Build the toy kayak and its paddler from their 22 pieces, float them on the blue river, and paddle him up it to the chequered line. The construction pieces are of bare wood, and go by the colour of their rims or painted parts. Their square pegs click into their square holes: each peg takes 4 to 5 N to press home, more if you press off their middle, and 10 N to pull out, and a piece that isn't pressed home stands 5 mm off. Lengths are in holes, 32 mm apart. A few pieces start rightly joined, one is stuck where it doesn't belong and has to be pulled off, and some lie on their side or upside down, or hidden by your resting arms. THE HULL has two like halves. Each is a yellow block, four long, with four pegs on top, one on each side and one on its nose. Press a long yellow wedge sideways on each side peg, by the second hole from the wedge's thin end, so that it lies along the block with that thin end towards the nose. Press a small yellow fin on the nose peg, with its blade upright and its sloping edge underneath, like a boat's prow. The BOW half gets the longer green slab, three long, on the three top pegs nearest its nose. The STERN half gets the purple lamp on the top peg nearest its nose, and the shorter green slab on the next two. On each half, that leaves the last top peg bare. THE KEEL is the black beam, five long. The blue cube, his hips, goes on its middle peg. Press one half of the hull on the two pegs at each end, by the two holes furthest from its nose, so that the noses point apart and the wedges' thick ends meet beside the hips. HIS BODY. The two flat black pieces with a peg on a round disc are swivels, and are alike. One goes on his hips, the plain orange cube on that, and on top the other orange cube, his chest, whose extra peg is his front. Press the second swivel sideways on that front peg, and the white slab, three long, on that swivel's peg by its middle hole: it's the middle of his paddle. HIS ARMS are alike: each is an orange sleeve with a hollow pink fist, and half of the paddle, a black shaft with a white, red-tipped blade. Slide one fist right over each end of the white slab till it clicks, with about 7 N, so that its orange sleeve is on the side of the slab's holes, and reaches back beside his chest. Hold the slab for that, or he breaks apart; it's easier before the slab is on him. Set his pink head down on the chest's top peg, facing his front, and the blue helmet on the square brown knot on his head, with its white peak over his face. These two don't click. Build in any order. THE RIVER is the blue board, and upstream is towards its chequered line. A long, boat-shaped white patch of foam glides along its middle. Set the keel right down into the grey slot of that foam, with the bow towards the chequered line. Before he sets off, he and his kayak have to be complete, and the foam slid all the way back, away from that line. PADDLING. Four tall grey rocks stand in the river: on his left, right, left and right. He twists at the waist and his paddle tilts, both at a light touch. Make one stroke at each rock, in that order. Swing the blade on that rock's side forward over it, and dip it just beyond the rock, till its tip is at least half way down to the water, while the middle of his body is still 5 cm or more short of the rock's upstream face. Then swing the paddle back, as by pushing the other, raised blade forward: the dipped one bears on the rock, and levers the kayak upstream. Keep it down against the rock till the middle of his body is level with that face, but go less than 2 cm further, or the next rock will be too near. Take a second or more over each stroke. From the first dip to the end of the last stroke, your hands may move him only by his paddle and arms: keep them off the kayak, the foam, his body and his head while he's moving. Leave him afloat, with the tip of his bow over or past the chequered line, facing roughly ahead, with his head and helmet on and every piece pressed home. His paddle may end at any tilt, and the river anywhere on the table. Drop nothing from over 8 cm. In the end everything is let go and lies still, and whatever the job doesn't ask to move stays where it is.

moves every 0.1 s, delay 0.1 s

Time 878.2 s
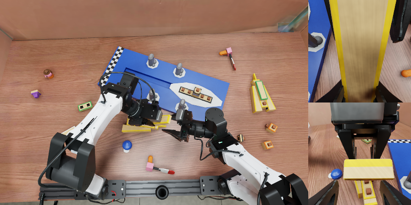C569 R510683300406523524526504597052 L501693305565574480475496403031

R487491511501501503500 L503491499500501496490
R493490510 L504491499501501496490
R497489509501502502500 L504491500501501495490
R497488508502502502500 L504491499501501496490
R497488508502501502500 L504491499500501496490
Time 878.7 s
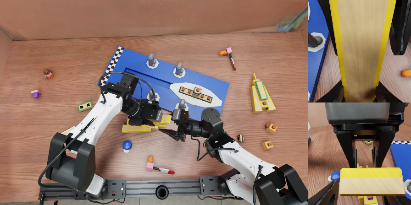C569 R507684301405522524525505597052 L501693305565574480475496403031

R497489508 L503491499500501496490
R497489508 L504491499501501496490
R497488508503501501500 L504491500501501495490
R497488508503501501500 L504491500501501496490
R497488508503501501500 L503491499500501496490
R498488507503501501500 L503491499500501496490
R498488507503501501500 L504491500501501495490
R498488507503501501500 L504491500501501495490
R497488507503501502500 L504491499501501496490
R497488507503501502500 L504491499500501496490
R497488507503501502500 L503491499500501496490
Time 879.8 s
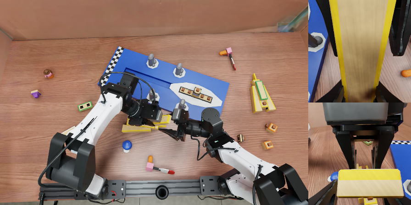C569 R507683301405521524525505597052 L501693305565574480475496403031

R498489506 L504491499501501496490
R498490506 L504491500501501495490
R498490506 L503491499501501496490
R498490506 L503491499500501496490
R498490506 L504491499500501496490
R498490506 L504491500501501495490
R498490506 L504491500501501495490
R498492505 L504491499500501496490
R499495503 L503491499500501496490
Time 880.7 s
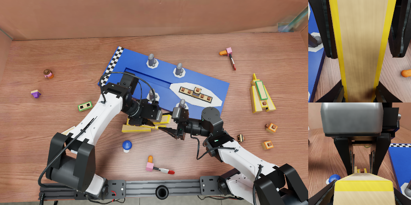C569 R506681302405520525526504596052 L501693305565574480475496403031

R500498501 L504491500501501496490
L504491500501501495490
L504491500501501495490
R500499500500500500466 L503491499500501496490
R500499500500500500466 L504491499500501496490
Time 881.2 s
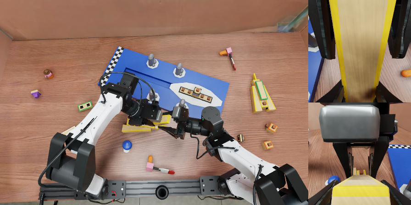C569 R506681303405520525526503596033 L501693305564574480475496403031

R500499500500500500484 L504491500501501496490
R500499500500500500487 L504491500501501495490
R500499500500500500487 L504491500501501495490
R500499500500500500487 L503491500501501496490
L504491500501501496490
L504491500501501495490
L504491500501501496490
L504491500501501496490
L503491500501501496490
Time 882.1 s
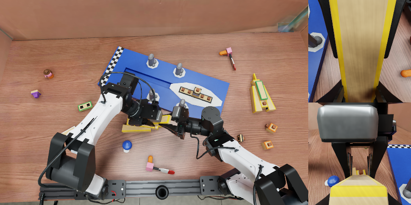C569 R506681303405520525527503596031 L501693305565574480475496403031

L503491500501501496490
L504491500501501496490
L504491500501501496490
L503491500501501496490
L503491500501501496490
L504491500501501496490
L503491500501501496490
L503491500501501496490
L504491500501501496490
L503491500501501496490
L503491500501501496490
L503491500501501496490
L504491500501501496490
L504491500501501496490
L504491500501501496490
L503491500501501496490
L503491500501501496490
L504491501501501496490
L504491501501501495490
L504491501501501495490
L504491501501501496527
L504491501501501496527
L504491501501501495517
R500503499 L504491501501501495500
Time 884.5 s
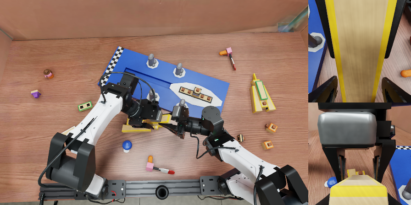C569 R506680303405519526527503596031 L501693305565574480475496403057

R500503499 L504491501501501496500
R500503499 L503491501501500496500
R500503499 L504491501502501496500
R500503499 L503491501501501496500
R500503499 L503491500501501496500
R500503499 L504491501501501496500
R500503499 L496480506503500495500
R500503499 L487468511504500495500
R500503499 L489466514506500494500
R500503499 L484462519509499493500
R500503499 L479461514508499493500
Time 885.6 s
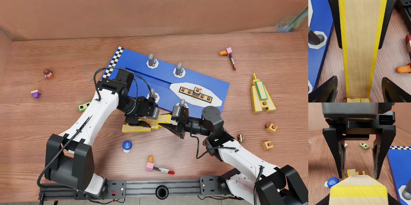C569 R506680303405519526527503596031 L497687306565573479476493403057

R501503499 L483465513508499493500
R514499505495503500490 L490471513511495491495
R528496511490506501490 L495475510512491490495
R532490513490507503490 L495477507510489490500
R532480515490506506490 L493478503507485489500
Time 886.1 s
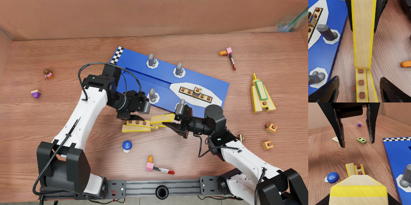C569 R514682307408524531535514593031 L491681311570571494485506401052

R532478515488506507490 L492480504506482488500
R525480511491504506490 L493482501504485490500
R520478511490505507490 L494480500503484489500
R519478513488506507490 L493481503504482488500
R515477518485509507490 L490480503505479487500
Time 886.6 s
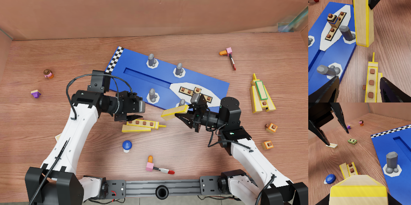C569 R524677313411526537545532583031 L488678315576563518507519402052

R509476519484510507490 L489479502504478487500
R497477520482511507490 L489481502503478487500
R490480522481513506490 L488483502502477487500
R479484523479514506490 L490488501499483490500
R475488521479514505490 L492493499496489494500
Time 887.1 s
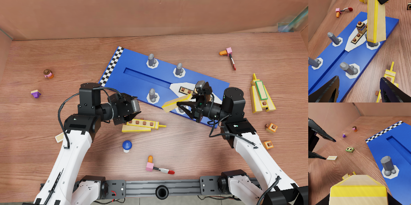C569 R521670319414528542550550571031 L486673316576550541532526409052

R480492519483513504490 L494496500497494497500
R484494517486513503490 L498497504500495498500
R486496515488511503490 L501498507502495498500
R487495513489509502490 L504500507501495498500
R490496511491508502490 L504502504500496498500
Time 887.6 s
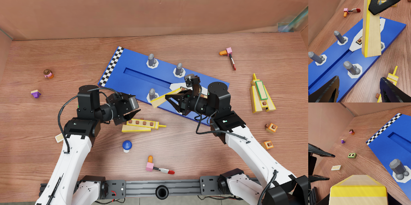C569 R512668324417534545556563554031 L486673318575548545538524411052

R492495510493507501490 L504503503499496499500
R493495509494506501490 L503503503499497499500
R493495508495505501490 L503502503499497499500
R493495507496504501490 L503502503
R496496506498503501490 L502501502
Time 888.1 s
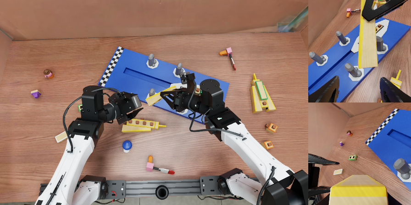C569 R509668325420537547558567546031 L487674320574547547541524412052

R498496505
R499495505
R499492505502501502490
R499492505
R499493504
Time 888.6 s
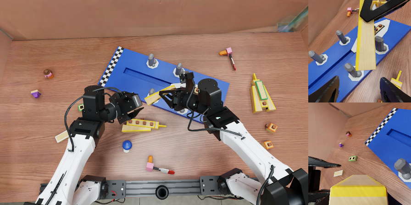C569 R508667326420536548558568545031 L488674320574548548542523412052

R499495503 L500498499
R499495503 L500498499
R499495503 L500498499
R499495503 L500498499
R499495503 L500497500
R499495503 L500497500
R499496503 L500497500
R500496502 L500497500
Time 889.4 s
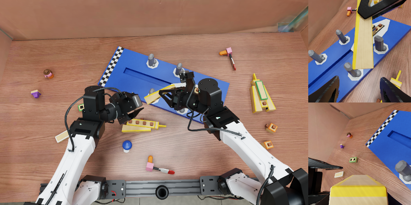C569 R508666327420536548558568545031 L488675320574548548542522412052

R500497502 L500497500
R500498501 L500497500
R500498501 L500497500
L500498500
hold
hold
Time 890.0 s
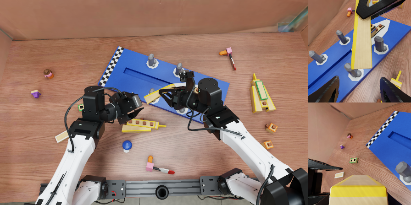C569 R508666327420535549557568545031 L488674320574547548542523412052

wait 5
L504501502
L509503505
L511506506
L511512507497499501500
L511515508496498501500
L511515508496498502500
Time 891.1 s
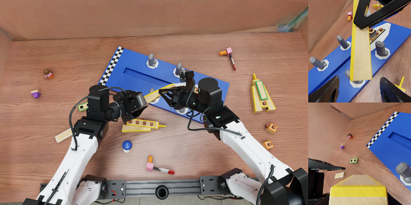C569 R508666327420535549557568545031 L492673322575545549541526413052

L507502511498498501500
L504489514502498500500
L503490513502498499500
L504497509500499500500
L503507504497499501500
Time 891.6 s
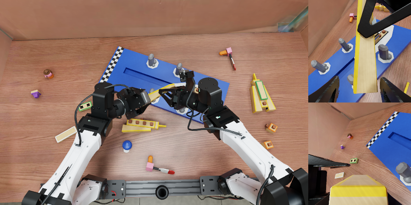C569 R508666327420535549557568545031 L495673324574545550542527413052

L503509504497499501500
L503510503497499501500
L503512502496499501500
L502515501495499501500
L501515501495499501500
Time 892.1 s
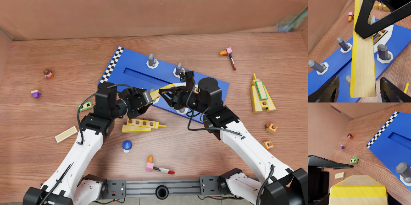C569 R508666327420535549557568545031 L496674325574546549542526413052

L500514501496499501500
L500513500496499501500
L500512500497499501500
L500511500497500501500
L500510500497500501500
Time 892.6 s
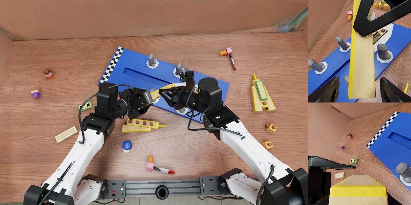C569 R508666327420535549557568545031 L496675325574546549542526413052

L500510500497500501500
L499510500497500501500
L499510500497500501500
L500510500497500501500
L500510500497500501500
L499510500497500501500
L499510500497500501500
L500510500497500501500
L500510500497500501500
L499510500496500501500
L499510500497500501500
L500510501497500501500
L500510500497500501500
L499510500497500501500
L499510500497500501500
L500510500497500501500
L500510500497500501500
L499510500497500501500
L499510500497500501500
L500510500497500501500
L500511501497500501500
L501513502497500500500
L501513502497500500500
L500513500496500501500
L500511499496500501500
L500511500496500501500
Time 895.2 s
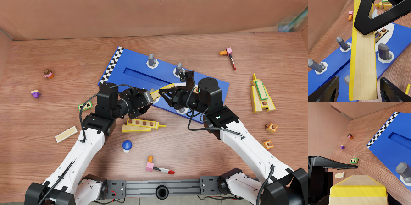C569 R508666327420535549557568545031 L496676325574546550542526413052

L500510499496500501500
L500510499496500501500
L500510500496500501500
L500510500496500501500
L500510500496500501500
L500510500496500501500
L500510500496500501500
L500507500
L500503500
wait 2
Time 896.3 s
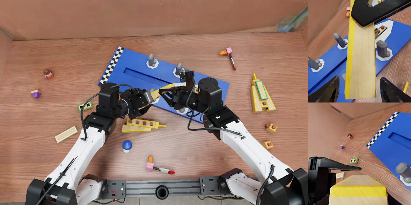C569 R508666327420535549557568545031 L496679325573548548542523412052

hold
L500501500500500499500
hold
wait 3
L500502499
L500502499
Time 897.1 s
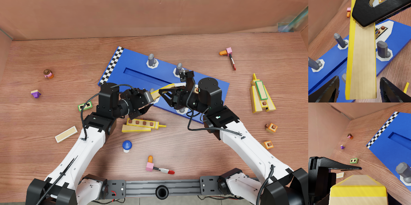C569 R508666327420535549557568545031 L496679325573548548543523413052

hold
hold
hold
L500500500500500500465
L500500500500500500465
L500500500500500500484
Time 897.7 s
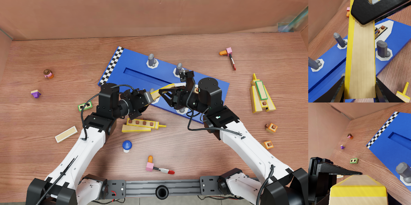C569 R508666327420535549557568545031 L496679325573548548543523413032

L500500500500500500487
L500500500500500500487
L500500500500500500487
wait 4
R500500500500500500527
R500500500500500500527
R500500500500500500518
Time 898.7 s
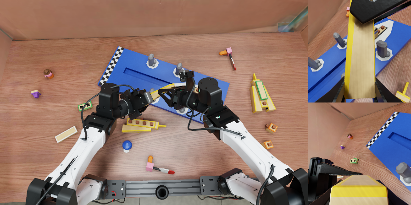C569 R508666327420535549557568545056 L496679325573548548543523412032

hold
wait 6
R512498492
R524495483
R522496482
R524500475499498499500
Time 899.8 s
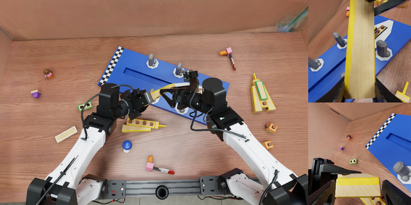C569 R514661325421533551558568545057 L496679325573548548543523412032

R527511470495497498500
R530512469495497499500
R517507476499496500500 L492508500499501508490
R505509483499495500500 L485518501497502516490
R497509493499495499500 L480520505498504522490
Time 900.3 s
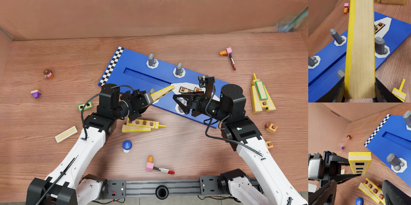C569 R522660319421534551558569544057 L494685322570559541539517410032

R494507500499496498500 L477515514502506524490
R495507501499497498500 L474515516503508524490
R496503500 L474517515503510524490
R497499498 L474518514501512524490
R497499498 L474519513500514523490
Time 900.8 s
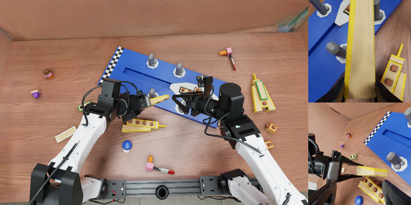C569 R521662320421536550558569543057 L486695322553580527523517404032

R497500497 L474518514499516522490
R498501497 L474519512498517521490
R498501497 L474519512497518519490
R497501497 L474519511495519518490
R497501497 L474520511494520516490
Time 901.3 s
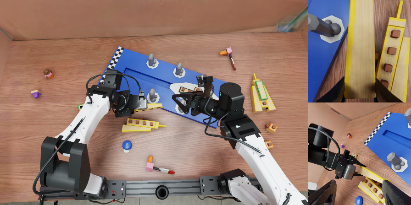C569 R521661320421536550558569543057 L478703323537592508503507400032

R498501497 L475520511494521514490
R498501497 L481513510497516510490
R497501497 L484506510500510506490
R498501497 L485499509502504503490
R498501497 L488504508502503502490
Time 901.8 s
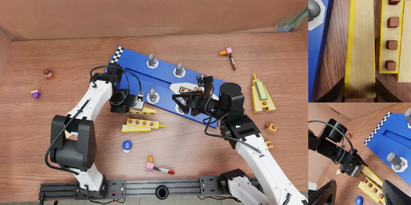C569 R521661320421536550558569543057 L472709325528596497487500401032

R498501497 L493510505500503502490
R498501497 L496514502499504502490
R497501497 L497515501499504502490
R498501497 L497513500499504502490
R498501497 L498514497498504502490
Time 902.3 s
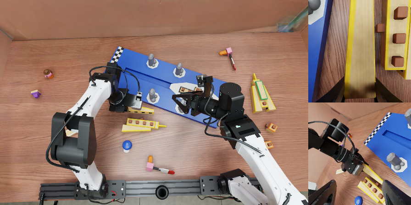C569 R521661320421536550558568544057 L471712327527596497485501401032

R498501497 L498515496498504502490
R498501497 L498516495497504503490
R498501497 L498513495497504502490
R498501498 L498510496498503502490
R499501498 L498507497499503502490
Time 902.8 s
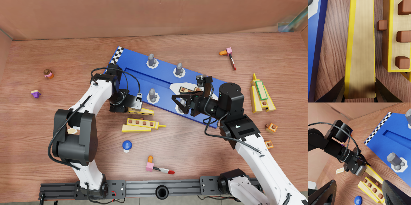C569 R521661320421536549558568544057 L471714327526596495484499401032

L498506496499503502490
L499506496498503502490
L499506496498503501490
L499505497499503501490
L499505497499503501490
L499505497498503501490
L499505496498503501490
L499505496498503501490
L499505497
L499505497
L499505497
L499505497
L499505497
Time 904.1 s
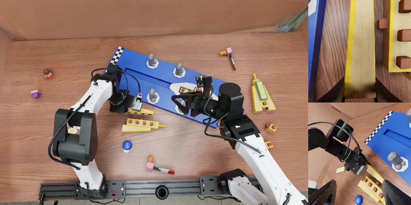C569 R521662320420536549558568545057 L471715327525597495483499401032

L499504498
L499503498
L499502498
L500502499
hold
